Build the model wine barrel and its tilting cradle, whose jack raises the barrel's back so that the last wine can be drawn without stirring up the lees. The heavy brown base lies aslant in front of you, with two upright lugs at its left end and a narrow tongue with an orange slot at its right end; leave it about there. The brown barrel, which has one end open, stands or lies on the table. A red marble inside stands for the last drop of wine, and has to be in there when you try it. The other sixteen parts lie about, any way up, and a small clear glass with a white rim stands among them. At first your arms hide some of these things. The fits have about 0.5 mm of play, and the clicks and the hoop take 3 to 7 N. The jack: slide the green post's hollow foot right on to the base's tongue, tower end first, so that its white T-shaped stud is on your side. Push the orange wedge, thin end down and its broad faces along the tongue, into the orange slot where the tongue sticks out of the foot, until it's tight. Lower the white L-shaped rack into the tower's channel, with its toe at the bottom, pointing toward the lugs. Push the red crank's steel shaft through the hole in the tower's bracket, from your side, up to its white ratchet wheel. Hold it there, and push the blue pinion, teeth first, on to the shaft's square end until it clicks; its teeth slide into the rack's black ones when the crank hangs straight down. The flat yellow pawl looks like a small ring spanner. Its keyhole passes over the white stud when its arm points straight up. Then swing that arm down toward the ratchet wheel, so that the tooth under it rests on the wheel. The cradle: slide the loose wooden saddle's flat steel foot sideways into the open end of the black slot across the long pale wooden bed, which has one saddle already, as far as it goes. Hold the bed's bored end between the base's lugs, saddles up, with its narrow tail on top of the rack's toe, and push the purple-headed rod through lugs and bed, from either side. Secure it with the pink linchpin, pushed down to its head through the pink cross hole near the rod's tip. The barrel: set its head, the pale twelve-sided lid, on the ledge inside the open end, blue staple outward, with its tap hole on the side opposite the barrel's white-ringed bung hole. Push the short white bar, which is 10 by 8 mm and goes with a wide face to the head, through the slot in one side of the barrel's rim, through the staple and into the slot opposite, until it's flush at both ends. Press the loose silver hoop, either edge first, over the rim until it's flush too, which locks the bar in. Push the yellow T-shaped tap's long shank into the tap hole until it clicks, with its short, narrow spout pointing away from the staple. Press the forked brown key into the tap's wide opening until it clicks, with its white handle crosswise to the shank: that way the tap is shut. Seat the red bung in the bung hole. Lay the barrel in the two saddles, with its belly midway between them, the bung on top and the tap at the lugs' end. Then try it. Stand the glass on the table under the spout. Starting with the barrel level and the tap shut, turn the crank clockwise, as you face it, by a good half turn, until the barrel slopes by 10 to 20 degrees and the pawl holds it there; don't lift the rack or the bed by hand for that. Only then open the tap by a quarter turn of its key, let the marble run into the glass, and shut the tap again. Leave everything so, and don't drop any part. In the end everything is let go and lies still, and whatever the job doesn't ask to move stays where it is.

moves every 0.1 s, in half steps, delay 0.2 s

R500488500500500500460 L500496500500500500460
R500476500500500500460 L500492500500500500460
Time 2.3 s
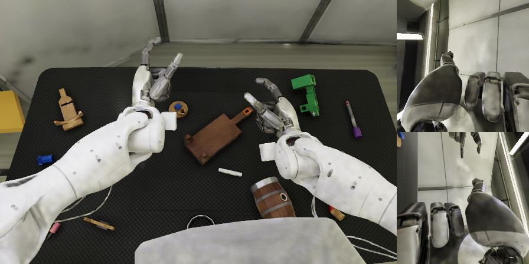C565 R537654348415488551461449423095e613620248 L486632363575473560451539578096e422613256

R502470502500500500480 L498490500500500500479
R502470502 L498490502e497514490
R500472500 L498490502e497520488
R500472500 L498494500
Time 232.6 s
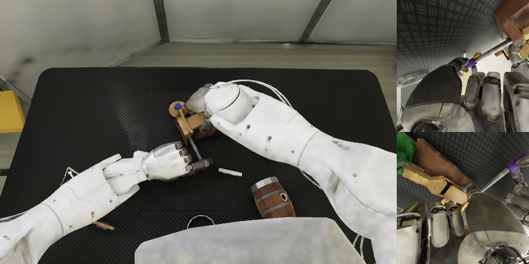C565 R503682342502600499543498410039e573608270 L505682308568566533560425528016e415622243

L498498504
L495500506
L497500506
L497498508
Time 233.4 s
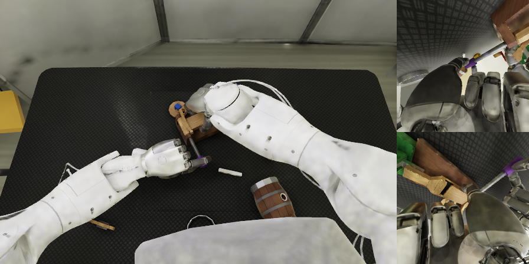C565 R503682342502600499543498410039e573608270 L504681310567567532560426529015e416622244

L497500508
L497498506
L500500500
L500500500500500500500
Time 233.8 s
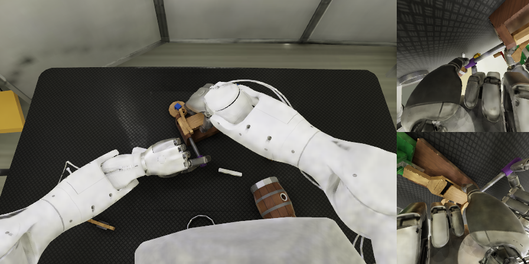C565 R503682342502600499543498410039e573608270 L504682310568567531560426528015e416622244

hold
hold
hold
hold
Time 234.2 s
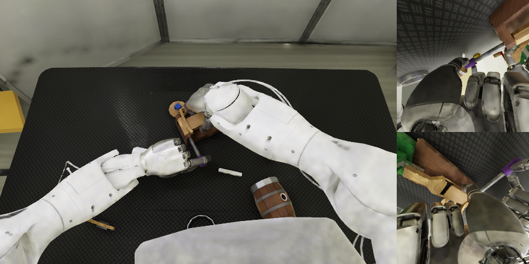C565 R503682342502600499543498410039e573608270 L504681310568567531561425528015e416622244

L498498502498498500500
L498498504496496498500
L497500506
L497500506
L497500506
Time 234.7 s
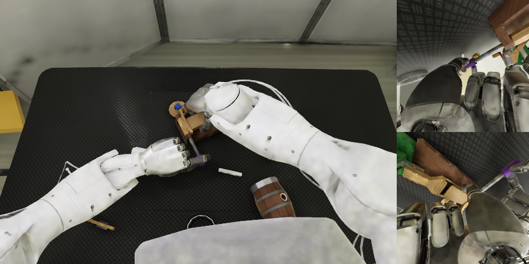C565 R503682342502600499543498410039e573608270 L503681311568566531559425530015e416622244

L497500506
L498500504
L498500504
L498500504
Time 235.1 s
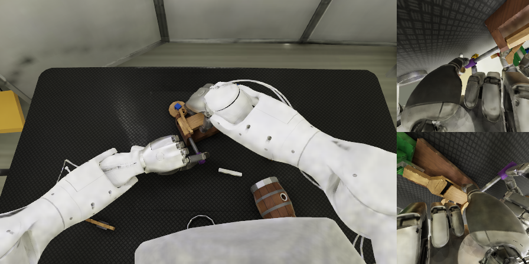C565 R503682342502600499543498410039e573608270 L503681312568566532559425530015e417622245

L498500504
L497500506
L498500504
L500500502
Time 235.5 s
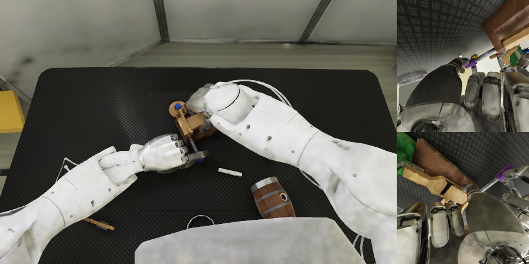C565 R503682342502600499543498410039e573608270 L502681313568566532559425530015e417622245

L498500504
L497500506
L497500508
L497500506
